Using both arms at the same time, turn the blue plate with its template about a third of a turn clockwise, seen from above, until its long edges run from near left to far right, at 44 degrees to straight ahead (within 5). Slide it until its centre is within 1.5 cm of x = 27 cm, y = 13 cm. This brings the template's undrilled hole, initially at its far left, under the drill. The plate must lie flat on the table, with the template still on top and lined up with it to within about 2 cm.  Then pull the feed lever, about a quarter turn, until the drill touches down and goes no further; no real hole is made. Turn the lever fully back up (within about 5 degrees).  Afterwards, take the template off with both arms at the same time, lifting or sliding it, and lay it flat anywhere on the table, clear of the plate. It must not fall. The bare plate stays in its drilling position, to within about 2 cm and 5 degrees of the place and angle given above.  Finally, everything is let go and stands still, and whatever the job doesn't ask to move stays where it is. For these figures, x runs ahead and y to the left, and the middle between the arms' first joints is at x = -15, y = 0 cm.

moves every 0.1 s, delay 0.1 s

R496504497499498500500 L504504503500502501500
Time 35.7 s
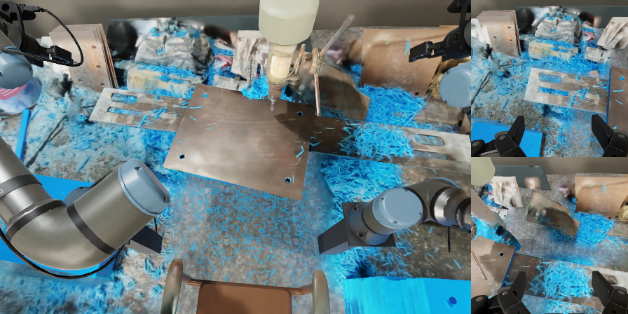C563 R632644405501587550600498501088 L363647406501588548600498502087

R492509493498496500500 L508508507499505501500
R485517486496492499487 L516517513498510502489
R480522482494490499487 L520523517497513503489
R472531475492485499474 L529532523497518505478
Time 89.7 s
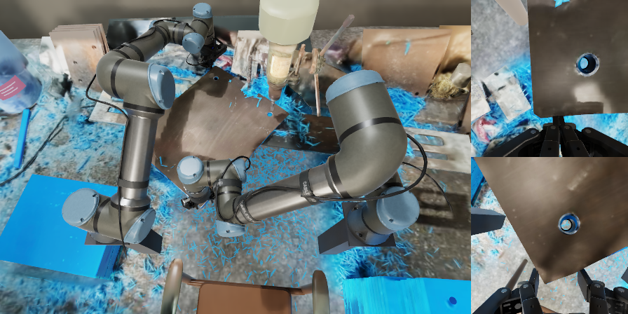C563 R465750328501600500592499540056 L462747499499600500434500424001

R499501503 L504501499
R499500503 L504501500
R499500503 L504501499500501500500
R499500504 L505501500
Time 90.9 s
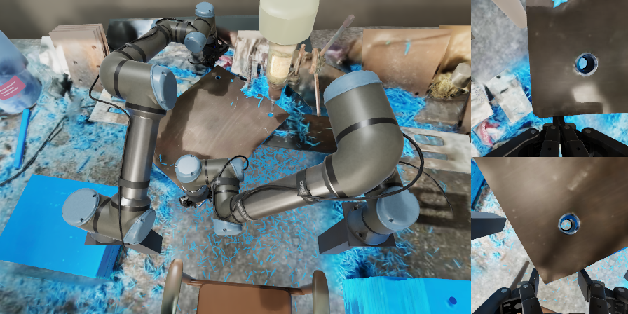C563 R463750329501600500593499538056 L465747500500600500433500426001

R500501503 L502501499
R500500502 L502501499
R501500502 L501501498
R501500502 L501501498
R501500502 L501501498
R501500502 L501501499
R501500502 L501501499
R501500502 L501501498
R501500502 L501501498
R501500502 L501501498
R501500502
R501500502
R501494500 L500495500
R501487498 L499490501
R506474498 L496480501500498500500
R500500500 L500500500500500500500
R500500500 L500500500
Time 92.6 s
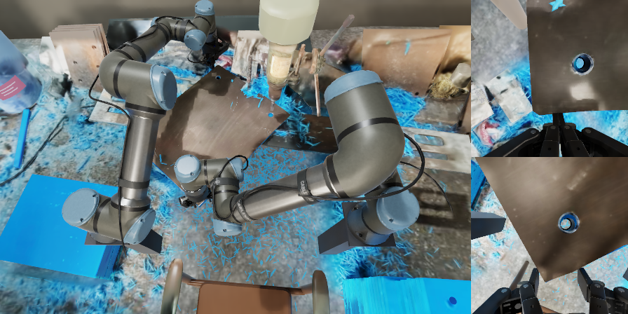C563 R464744328501600501593499538056 L464744500500600499433500425001

R497518501 L501505500
R501501501 L499498499
L500498500
L500498500
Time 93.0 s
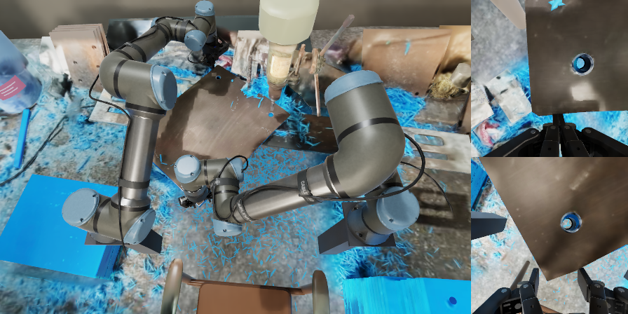C563 R463749329501600501593499538056 L465746500500600499432499426001

L500498500
L500498500
L500498500
L500498500
L500498500
R501499494 L497496503
R501498489 L493495506
R501485487 L492486507
R500473489 L492480506
R510461499501499501500 L493473499500493499500
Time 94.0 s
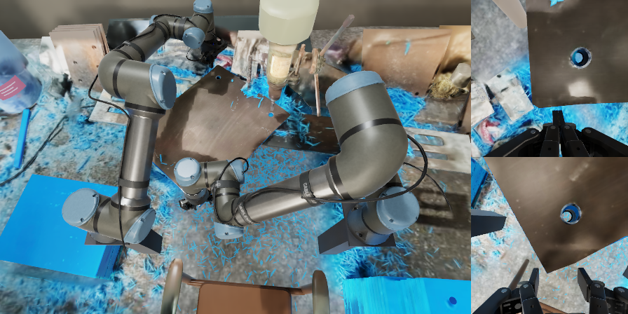C563 R464745325502600501593498538056 L463743501500600499432499426001

R519457507502497502500 L491470493500487498500
R537458521503496503500 L489476483500478497500
R546463529504495503500 L488483478500474497500
R553466534504494504500 L488487475500470497500
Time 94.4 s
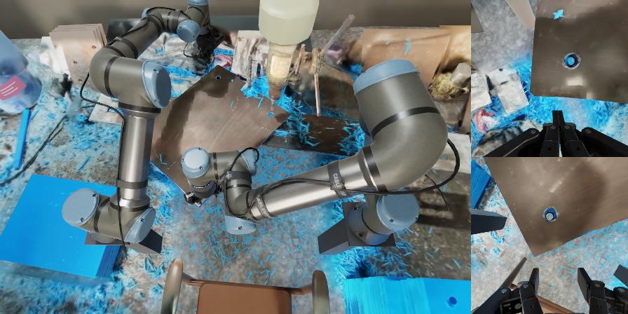C563 R475731331499600504591499542056 L460734496503600499451501413001

R553465534504494504500 L487488475500470497500
R554465534504494504500 L487489474500470496500
R553465534505494504500 L487489474501470496500
R553466533505494504500 L488489474501470496500
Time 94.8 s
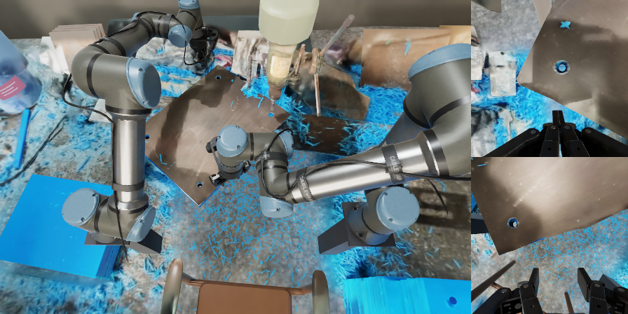C563 R492720342494599509588501548056 L456731488507600501482502402001

R553465533505494504500 L488489474500469497500
R553464532505494504495 L488490474500469497500
R553462532505493505495 L488490474500470496500
R553461530505493505495 L489490474500470496500
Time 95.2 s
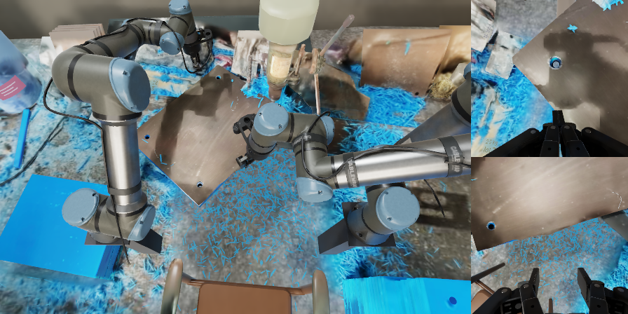C563 R514705356488598515583502556050 L452727476511599505526502403001

R552460529506493505500 L490491473499470496500
R551458527506492505500 L491493473499469496500
R551457527506492505500 L492493473499470496500
R551455525506491505500 L493494473499470495500
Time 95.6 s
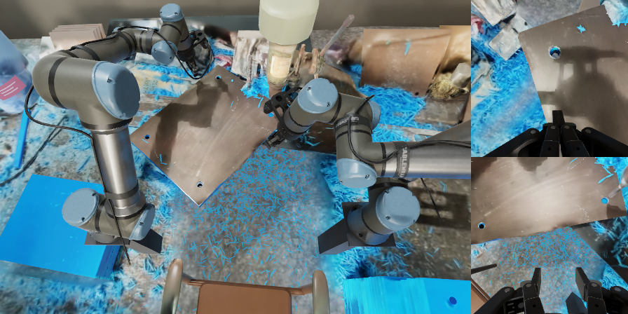C563 R533690367480596520577503564050 L449724466514599508560498420001

R550454524507491506500 L494494472499470495500
R548451522508491507500 L494496472499470495500
R548450521508491507500 L495497472498470495500
R546448518508490506500 L497499471498470495500
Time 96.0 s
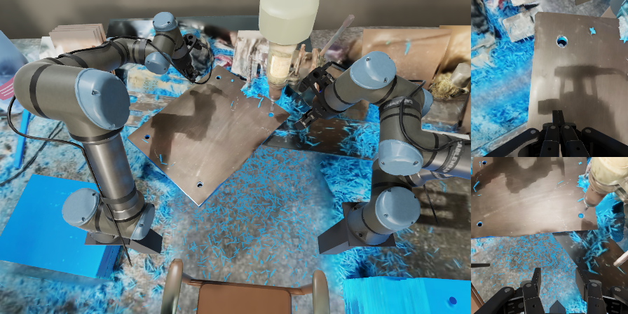C563 R551674375470592526569502572050 L448723456516598512585492448001

R546446517508489507500 L498499471498470494500
R545445515508489507500 L500500470498470494500
R545444514509489507500 L501501470497471494500
R544444516509489507500 L502503470497471494500
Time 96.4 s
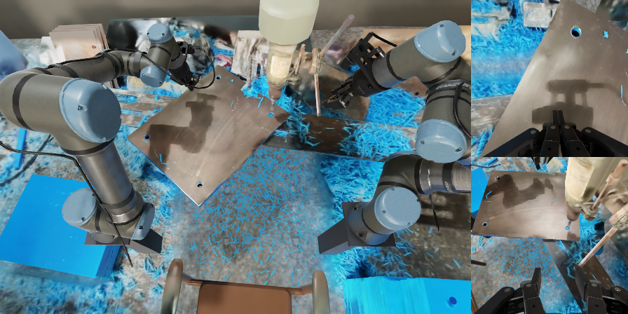C563 R568654382459586531558499581050 L448723445518597515598484484001

R543444518509488508500 L504504470497471493500
R540446526510487509500 L505505469497470492500
R537446531511486509500 L506506468497470492500
R527455545511486509500 L506506468497471492500
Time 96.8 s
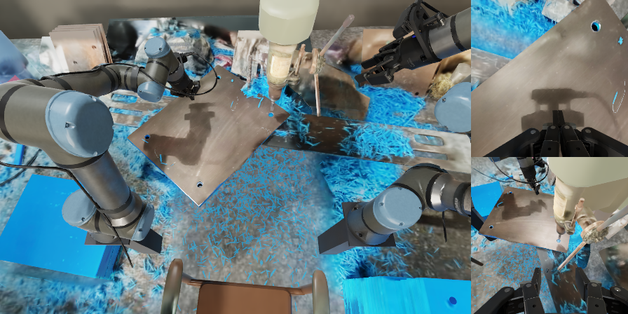C563 R583635390445577533545494589050 L450725433521596519594475522001

R518462555511486509500 L506506469497471492500
R500480564510487508500 L506507470497472493500
R490489566510488507500 L506508470497472493500
R477506556507492505500 L505511473497475494500
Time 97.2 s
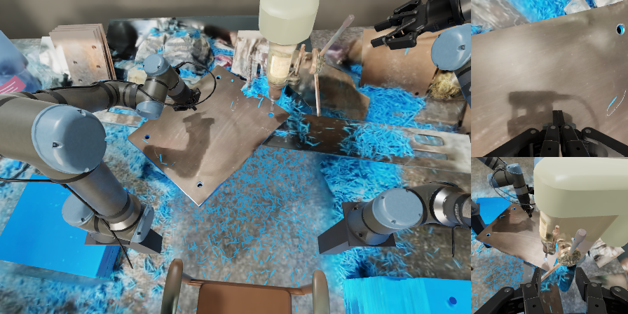C563 R586625412432566531530486594050 L453727422522595523578469554001

R472513546505494504500 L504514476498477494500
R468521528502497502500 L503521485499486496500
R469523519 L501525492499492498500
R476520509 L499523498
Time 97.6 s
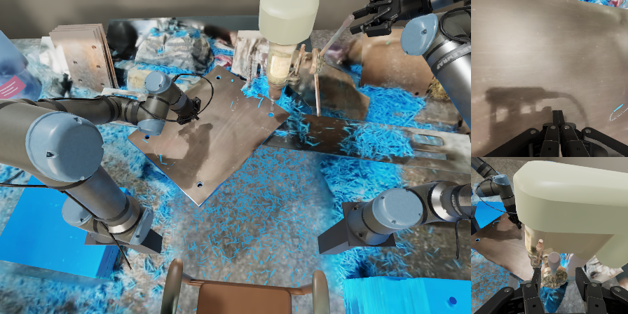C563 R575632425428563530526483595050 L454734416523594526563465570001

R482515507 L499518499
R492507504 L499509500
R496502502 L499505500
hold
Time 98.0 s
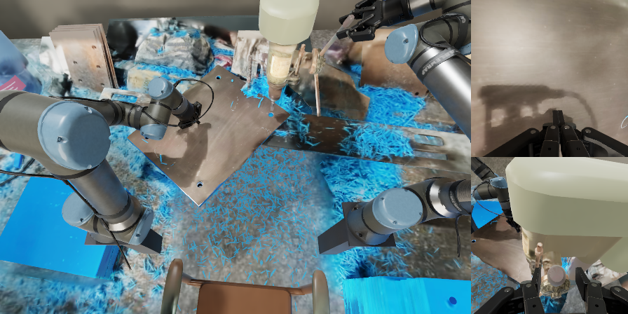C563 R571635426428563530526483595050 L454738415523594525562466571001

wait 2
R499499497503498499500
R498500494505496498500 L499501500
R498502488510492496493 L500501500
R497503485513489495493 L500502500
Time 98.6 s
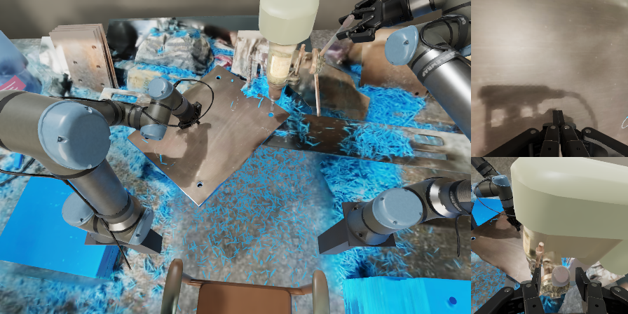C563 R571636425428563531521478595049 L454739415523594525562466571001

R497505481517486494485
R496507480517485493491
R496509479518484492485 L500501500
R496509479518484492493
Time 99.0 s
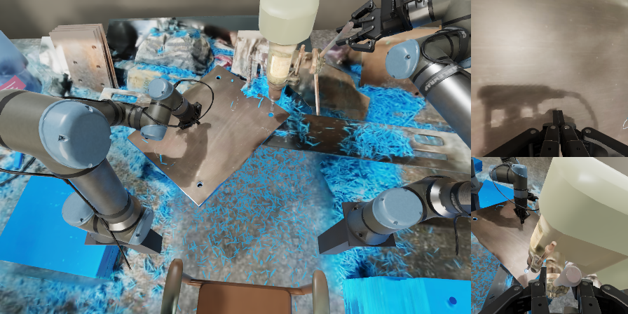C563 R569638418428562530501457590034 L454739415523594525562466571001

R496511479519484493492
R496512479518485493500 L500501500
R496514479518485492500
R497515479518484492500 L500502500
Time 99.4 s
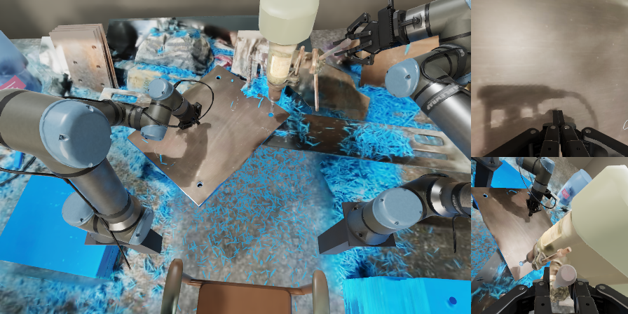C563 R568643410428562531479438576026 L454740415523594525562466571001

R497518479518484492500
R496520480518484493500
R496523480518485492500 L500501500
R496525481518484492500
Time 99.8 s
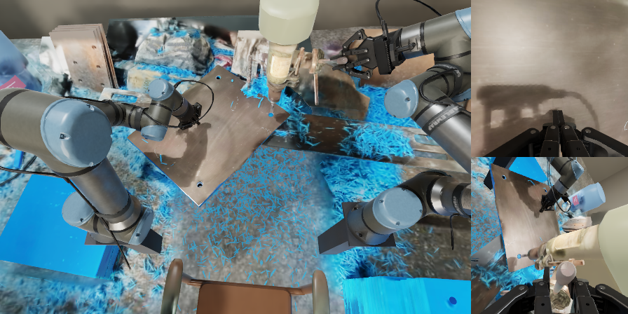C563 R567650403427562530459426553026 L454740415523594525562466571001

R497529482518484492500 L500501500
R497531483518484493500 L500501500
R498535485518485493500
R498537487518485492500 L500502500
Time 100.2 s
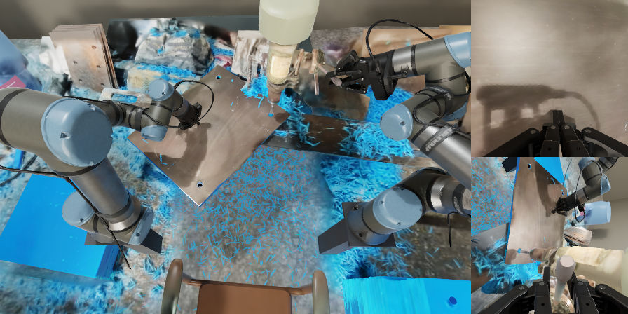C563 R566661396427562530444421526026 L454740415523594525562466571001

R499537491517486493500
R499535494515487493500
R500528497511490495500 L500501500
R500523499509492496500
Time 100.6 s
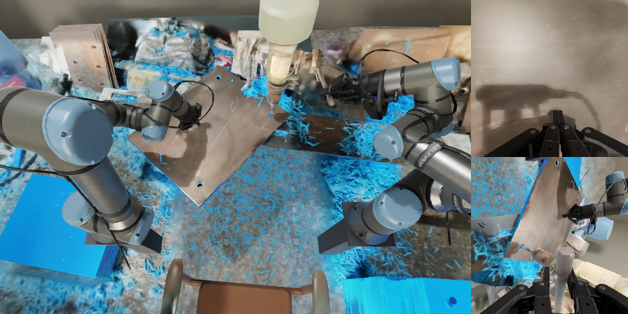C563 R566673394427562530435424500026 L454741415523594525562466571001

R501517500506495498500
R501515501506496498500 L500501500
R501512501504497498500
R501510501503497498500 L500502500
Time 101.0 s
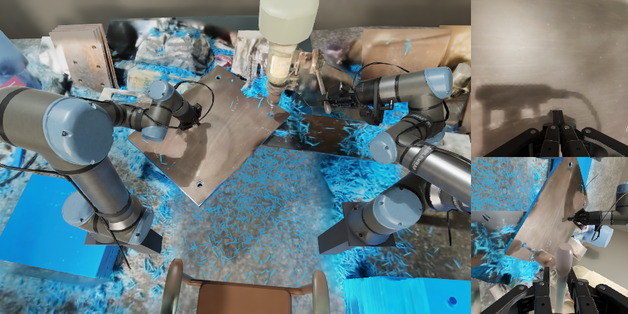C563 R566678394427561530434426490026 L454741415523594525562466571001

R500506500
R500503500
hold
hold
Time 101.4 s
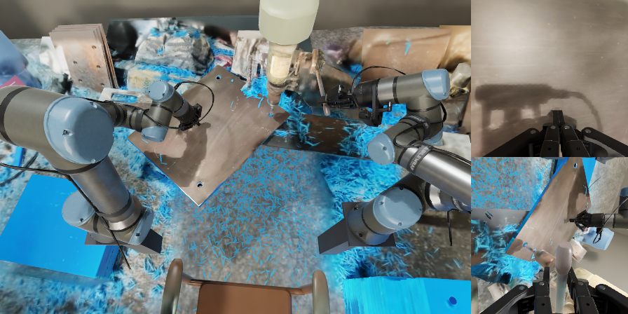C563 R566680394427562530433427488026 L454742415523594525562466571001

hold
R501503501501499499500
R501506501502498499500 L500501500
R501506501
R500503500
hold
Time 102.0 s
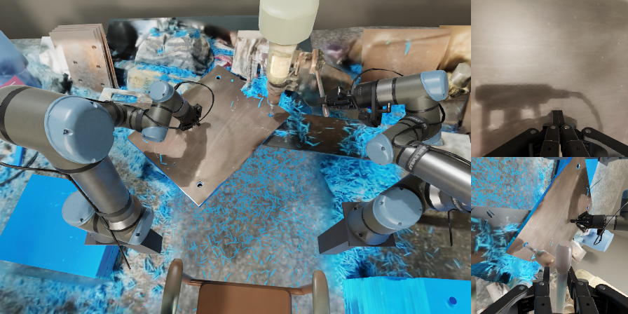C563 R566681394427562530433427486026 L454742415523594525562466571001

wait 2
R500503500502499499500
R500506501503498499500 L500501500
R500505501
R501502501
hold
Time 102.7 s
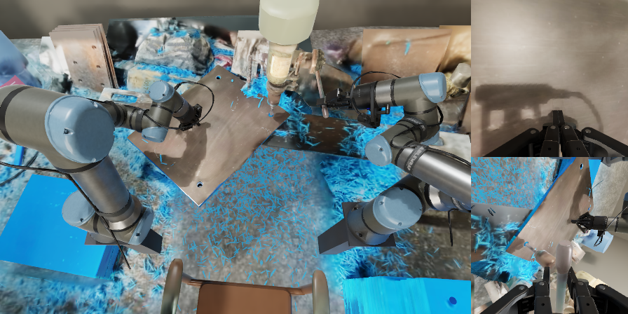C563 R566682395427562530432428483026 L454742415523594525562466571001

hold
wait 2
R500503501501500499500
R501506501502499499500 L500501500
R501506501
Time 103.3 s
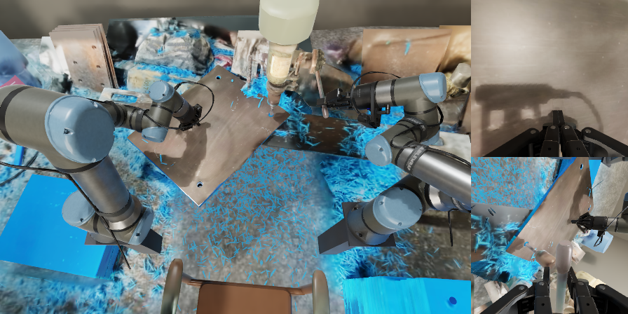C563 R566683395427561530432429482026 L454742415523594525562466571001

R501504500
R501504500
R501504500
R501503500
R501503500
R501503500
R501503500
R501503500
R501503500
R501503500
R501503500
R501503500
R501503500 L500501500
R501503500
R501503500
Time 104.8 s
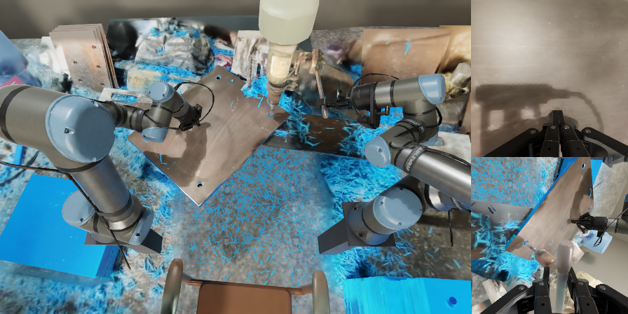C563 R565683395427561531433429480026 L454743415523594525562466571001

R501503500
R501503500
R501503500
R501503500
R501503500
R501503500
R501503500
R501503500
R501503500
R501503500
R501503500
R501503500
R501503500 L500501500
R501503500
R501503500
R501503500
R501503500
R501503500
R501503500
R501503500
R501503500
R501503500
R501503500
R501503500
R501503500
R501503500
R501503500
R501503500 L500501500
R501503500 L500502500
R501503500
R501503500
R501503500
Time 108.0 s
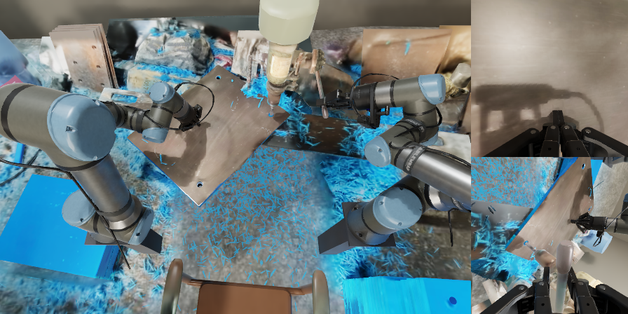C563 R565683395427561531433429480026 L454743416523594526562466571001

R501503500
R501503500
R501503500
R501503500
R501503500
R501503500
R501503500
R501503500
R501503500
R501503500
R501500500498501500500
R501497499497502500500 L500502499
R501493498495503501500 L500502499
R501489498496504501500 L500502499
R499481499494506503500 L499502498
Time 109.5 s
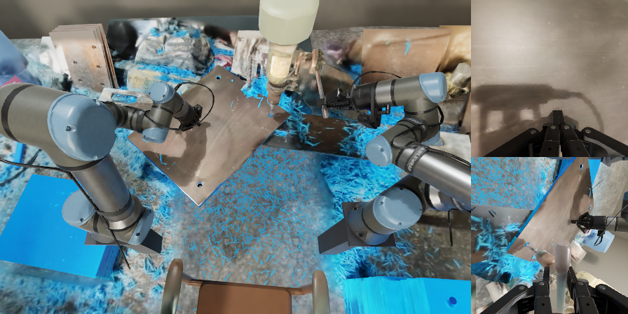C563 R566682394427562530432428486026 L454743416523594526562465571001

R499475499492508504500 L499502498
R499466501487511506500 L500502498
R500460502485513507500 L500502498
R500456506483515508500 L500502498
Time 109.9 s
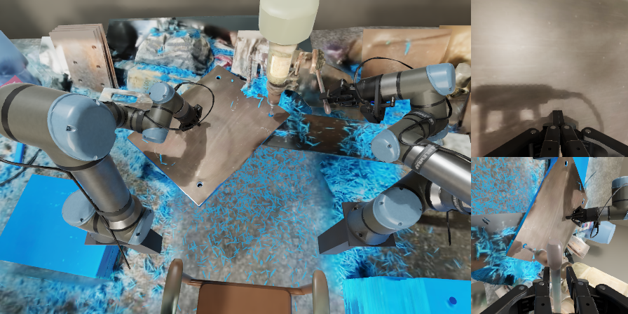C563 R566671394428562530436423506026 L454743416523594526562465570000

R501458508483515508500 L499502498
R501460512483515508500 L499502498
R502464514483515508500 L500502498
R502467517482515508500 L500502498
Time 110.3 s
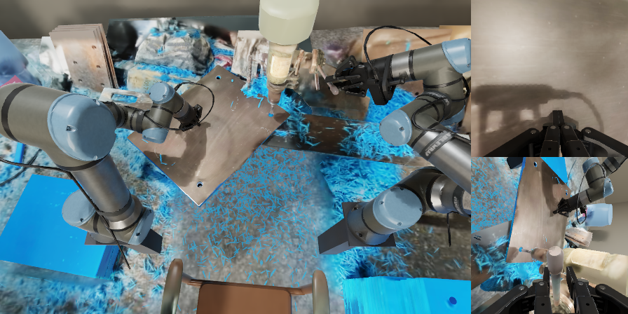C563 R567657398428562531448422535026 L454743416523594526562465570000

R502470518482515509500 L500502498
R502473519482515508500 L499502498
R503475519483516508500 L499502498
R503478520482516508500 L500502498
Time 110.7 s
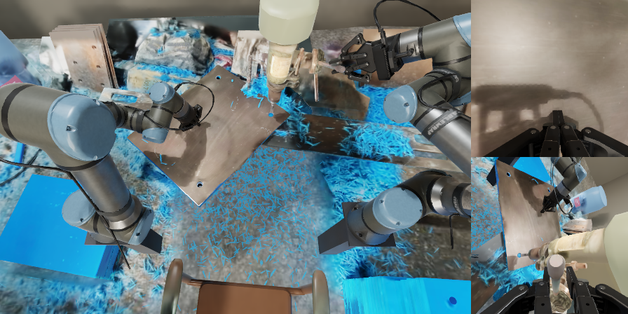C563 R568648405428562530465429561026 L454743416523594526562465570000

R503480520482516508500 L500502498
R503483521482515508500 L500502498
R503484521483515508500 L499502498
R504486521483515508500 L499502498
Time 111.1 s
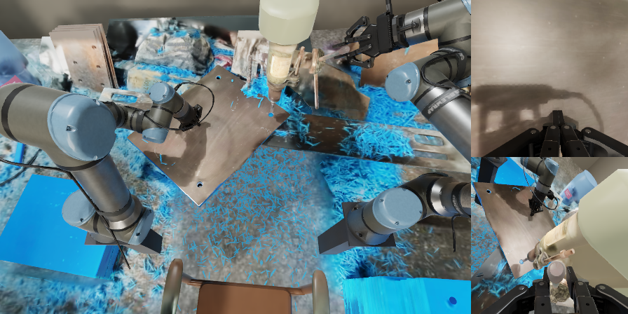C563 R569641412428562531485443581026 L454743416523594526562465570000

R504487520482515508500 L500502498
R503489520483515508500 L500502498
R503490520483515508500 L500502498
R502492517486512506500 L499502498
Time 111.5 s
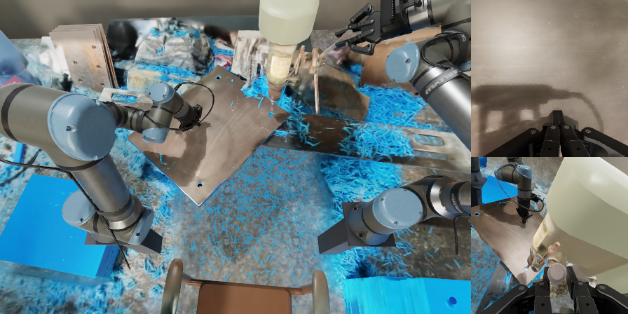C563 R570638419428562531507462592026 L454743416523594526562465570000

R503493514489510505500 L499502498
R501496509493506503500 L500502498
R501497506495505502500 L500502498
R500497504497503502500 L500502498
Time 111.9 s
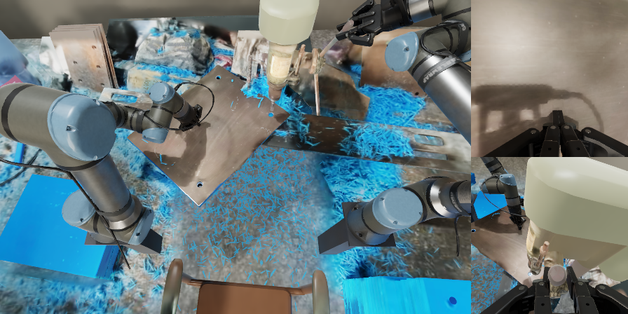C563 R570636423428562530518474595026 L454743416523594526562465570000

R501498504497503502500 L499502498
R501498504498502501500 L499502498
R501498504498502501500 L500502498
R501498503498502501500 L500502498
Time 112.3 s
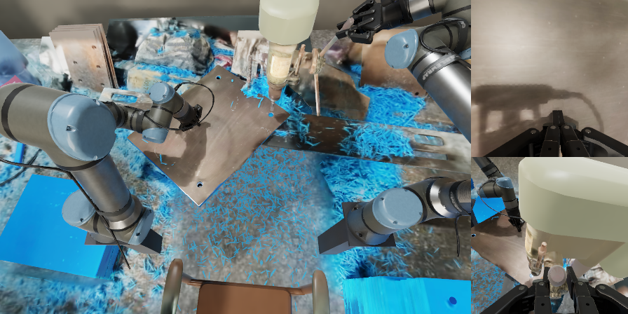C563 R571636424428562531521477595026 L454743416523594526562465570000

R500498504498502501500 L500502498
R500497504498502501500 L499502498
R500498504498502501500 L499502498
R500498502 L500502498
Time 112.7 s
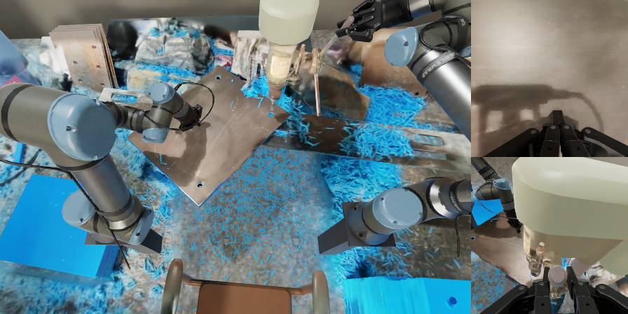C563 R571636425428562531524481595026 L454743416523594526562465570000

L500502498
L500502498
L499502498
L499502498
L500502498
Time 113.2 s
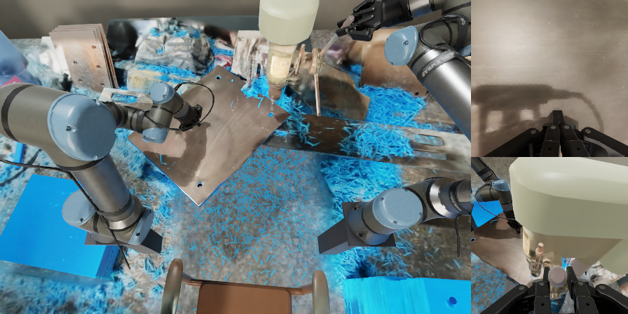C563 R571635426428562531524481595026 L454743416523594526562465570000

L500502498
L500502498
L499502498
L499502498
L500502498
L500502498
L500502498
R504497499499501500509 L499497498
R507494499499501501509 L499493498
R517486494499501501518 L500484499
R524479491499501501509 L501477501
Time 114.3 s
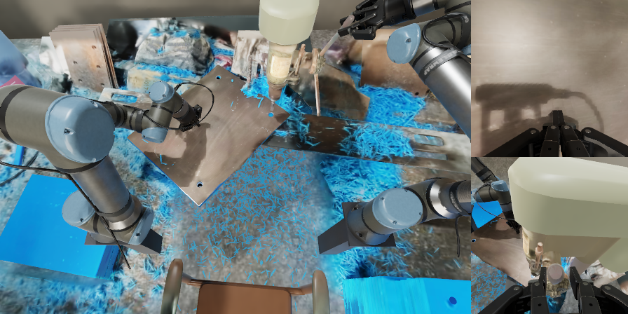C563 R572634425428562531525482595035 L454742415523594525562466571001

R524476473499501499507 L503476492
R518478459500502498500 L506479482
R500489442501503496489 L508488472
R486501436500504495490 L509495468
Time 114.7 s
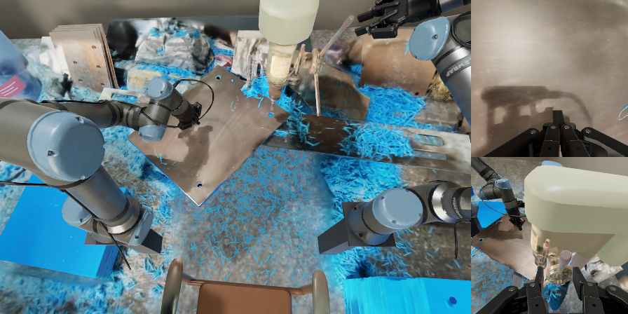C563 R580625413430564533528482594042 L455734410523594525562466571001

R471517437500506492482 L509500466
R466525444500507491491 L510499466
R460539458501509489486 L509499466
R458545467501510488494 L509499466
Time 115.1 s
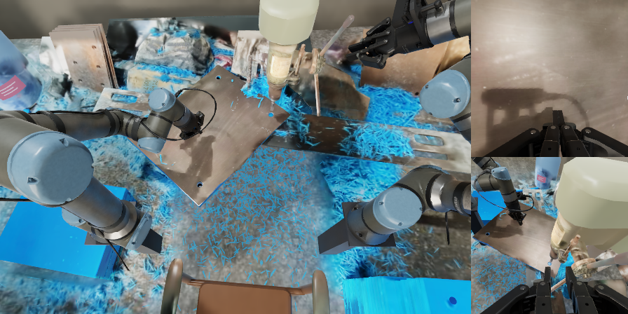C563 R568633392440571538533479592023 L459734397523594525562466571001

R457552478501511487489 L509500467
R456554483500511487495 L510500467
R457557490500511486492 L510500467
R457558493500511486500 L510499466
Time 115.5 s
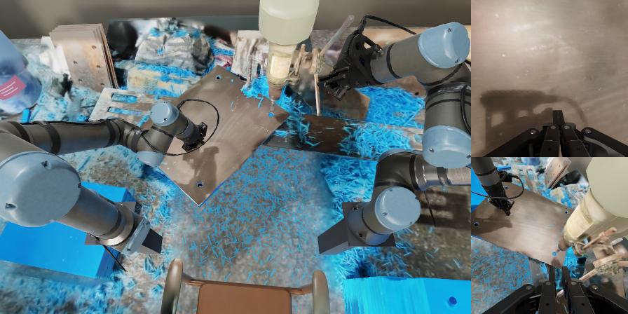C563 R552653385459579546542472586013 L462734385523594525562466571001

R459561497500512485493 L509500466
R461562499500512485500 L509500466
R465564502501513484494 L509500467
R469565505501513484500 L510499466
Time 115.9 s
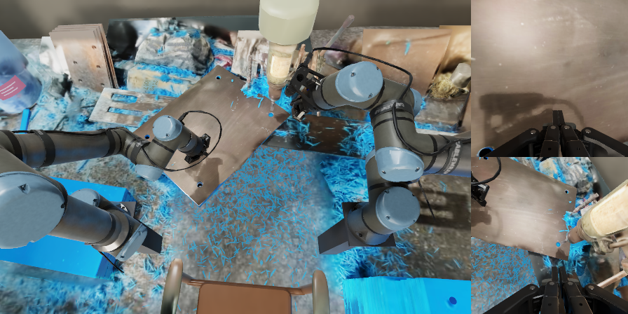C563 R537675384482584551549463579005 L466735372522594525562466571001

R476567510501513483500 L510499466
R481568514500513483500 L509500466
R490567520500514483500 L509500467
R496567524500514484500 L509500467
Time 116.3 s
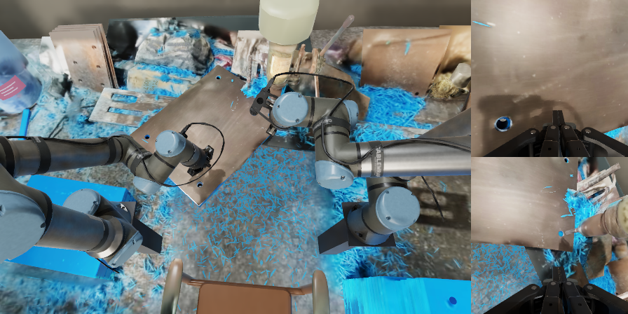C563 R530700389509585552552451570003 L469735360522594525562466571001

R503566528501514483490 L510500466
R506565529501514483498 L510500466
R507556528501512486498 L509500466
R507550526500509489500 L509500466
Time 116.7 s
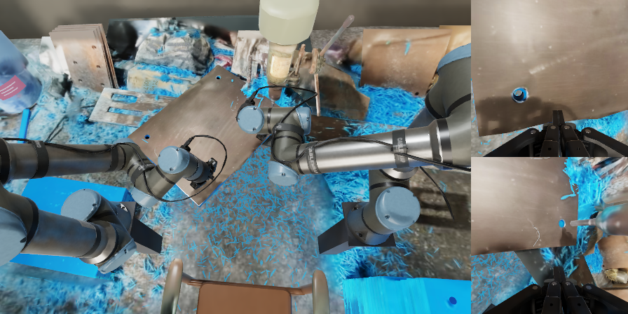C563 R531723399536580549553440560001 L473735348523594525562466571001

R506537521500505494500 L509500467
R506530518500503496500 L509501468
R505521515 L508506475
R506519513 L506510480501501500500
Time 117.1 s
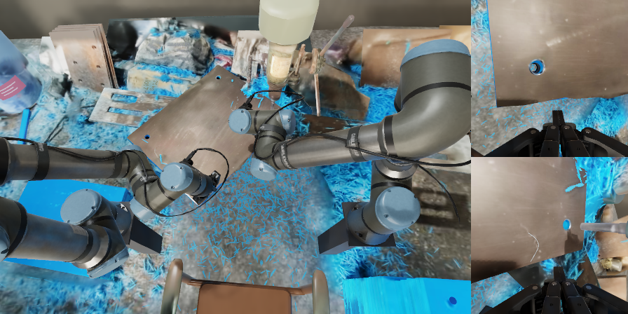C563 R533735406543577547552437557001 L476736336522594525562466571001

R504515511 L504512490
R505514510 L501512495
R503509506 L500508500
R503505502 L500503500
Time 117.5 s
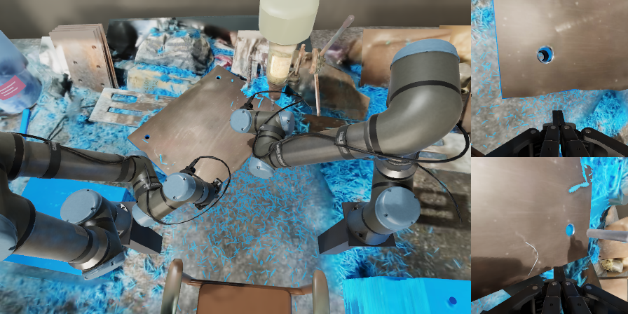C563 R534740410543577547552437557001 L477740333523594526563466570001

R501501500
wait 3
R500503500
R500507500
R500507500
R501505499
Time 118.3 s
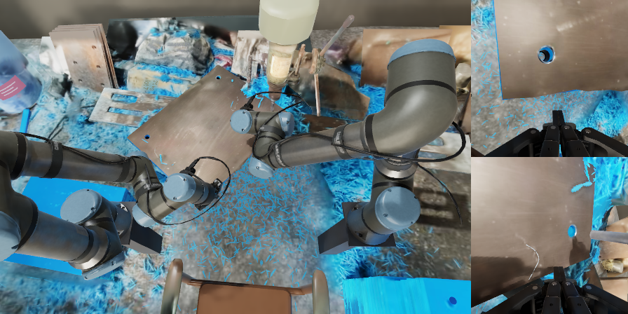C563 R534741410543577547552437557001 L477740333523594526563466570001

R501502499
R501502499
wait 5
R500501500
R500502500
hold
